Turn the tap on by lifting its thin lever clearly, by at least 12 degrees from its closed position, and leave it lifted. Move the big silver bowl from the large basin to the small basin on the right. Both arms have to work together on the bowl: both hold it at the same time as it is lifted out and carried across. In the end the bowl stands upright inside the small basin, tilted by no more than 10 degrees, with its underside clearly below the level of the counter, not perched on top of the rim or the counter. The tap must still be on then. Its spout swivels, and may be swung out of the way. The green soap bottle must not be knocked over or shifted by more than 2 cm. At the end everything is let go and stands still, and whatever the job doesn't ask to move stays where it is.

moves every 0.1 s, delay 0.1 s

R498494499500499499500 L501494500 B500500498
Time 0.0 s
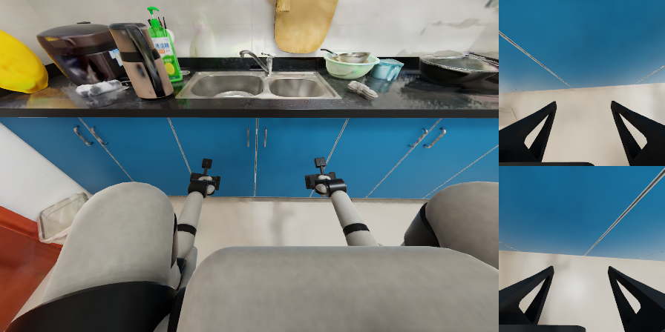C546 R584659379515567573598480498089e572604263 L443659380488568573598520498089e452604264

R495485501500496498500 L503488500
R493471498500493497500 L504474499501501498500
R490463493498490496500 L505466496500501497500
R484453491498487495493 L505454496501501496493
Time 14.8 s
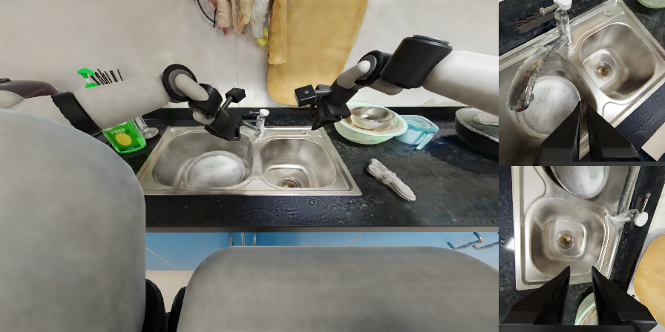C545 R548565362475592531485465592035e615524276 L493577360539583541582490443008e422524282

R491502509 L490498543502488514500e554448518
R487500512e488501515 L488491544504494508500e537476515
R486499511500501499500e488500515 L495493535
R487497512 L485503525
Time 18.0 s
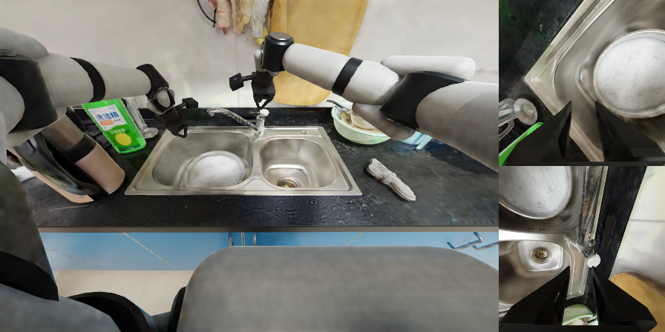C545 R509567399493594532489467594035e564525311 L431592389499593536574525437037e438513292

R483500511 L492527503
R483505506 L499529503
R489509509501500500500 L502532509
R493511509 L502529509500501500500e504524511
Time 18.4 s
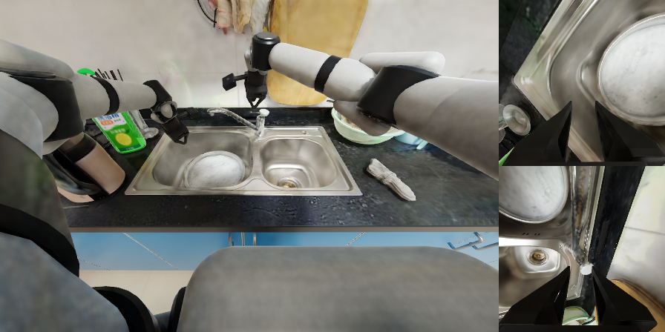C545 R504568403495594533488467594035e556524312 L429602391498594535572525436037e439518295

R492517507 L510533504498504500500e503524509
R494522507 L514528504499505500500
R498521506 L516523504499504499500
R498518504 L514517503499503499500
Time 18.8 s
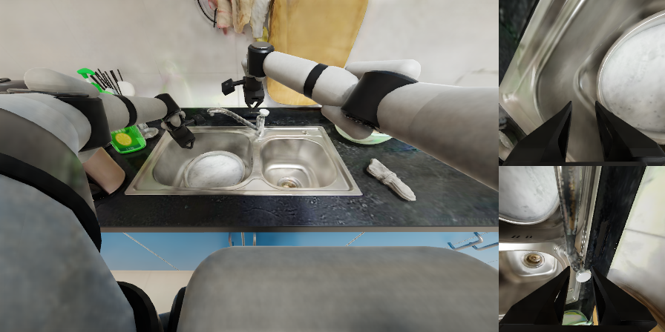C545 R503574406496594533488466593035e550526312 L434611394499594535569525432037e441525299

R496513504 L511512503499503500500
R496513504 L511510503500504500500
R497511503 L511510502499503499500
R498509502 L507509500499502500500
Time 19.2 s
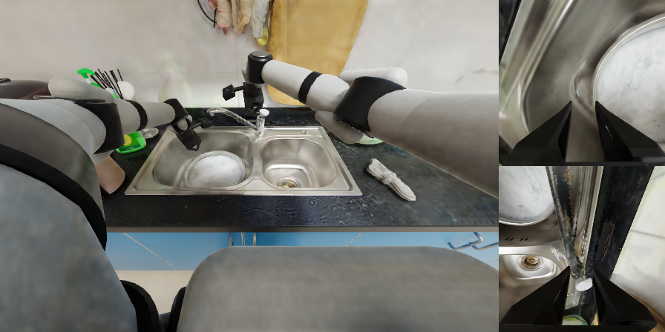C545 R503578408496594533488466593035e548528312 L438615395501594535566525429037e443528301

R498508502 L506507500
R498508502 L505507500500502500500
R498508502 L506508500
R497508502 L505508500499502500500
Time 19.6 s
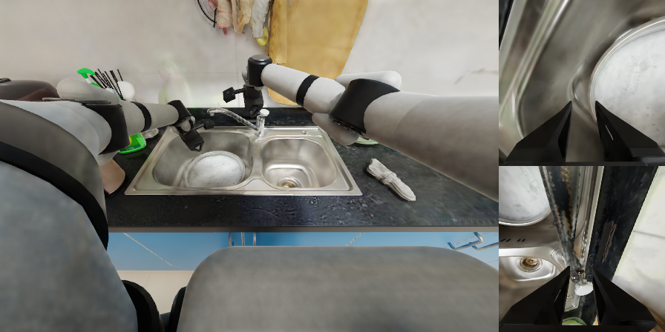C545 R503580409496594533488466593035e547529312 L441616396502594535564525428037e444529302

R498507501 L504507500
R498505500 L502506500
R498503500 L499505499
R499502500 L499504498
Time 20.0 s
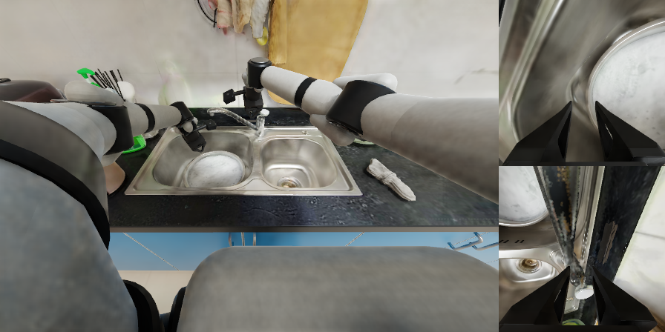C545 R502582409496594533488466593035e546530312 L443617396503594534563525426037e445529302

R498502500 L499504498
R498502500 L499504498
R499502500 L499503498
R499502500 L500503498
L499502499
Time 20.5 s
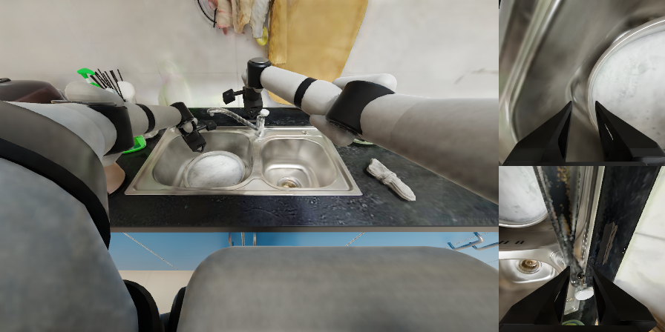C545 R502582409495594533488466593035e546530312 L443618396503594534563525426037e445530302

L499502499
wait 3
R500501500500500500485
R500501500500500500485
R500501500500500500485
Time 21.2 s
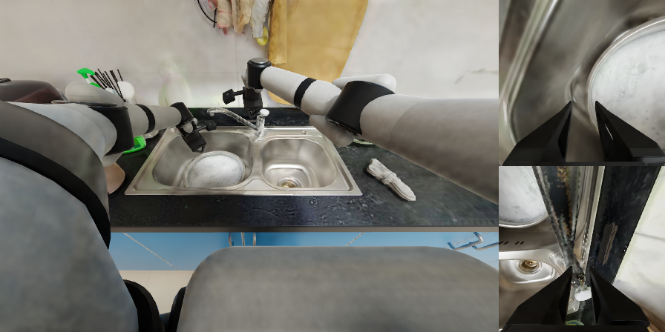C545 R502582409495594533488466593023e546530312 L443618396503594534563524426037e445530302

R500501500500500500493
R500501500500500500491
R500500500500500500495
R501496501
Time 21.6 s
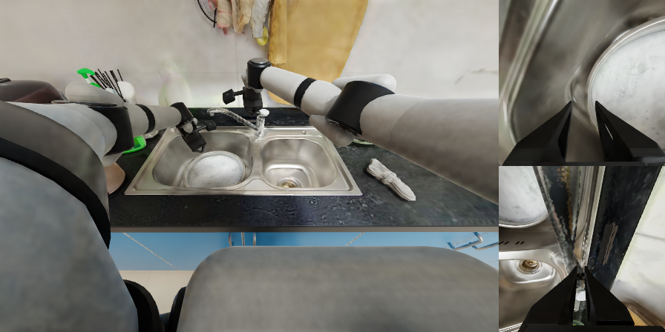C545 R502582409495594533488467594011e546530312 L443618396503594534563524426037e445530302

R502491501
R504487501
R505483502
R508480502
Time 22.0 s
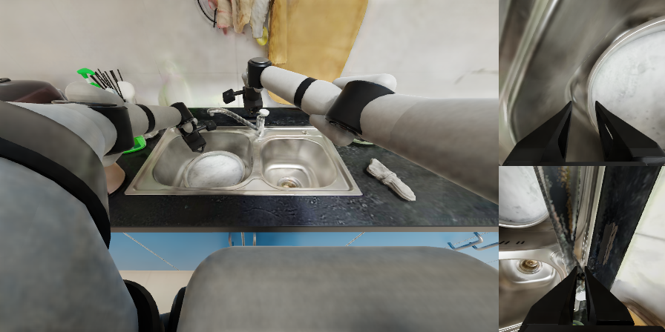C545 R502581409495594533488467594011e546529312 L443618396503594534563524426037e445530302

R509480503
R508485503
R507488502
R505490502501501500519
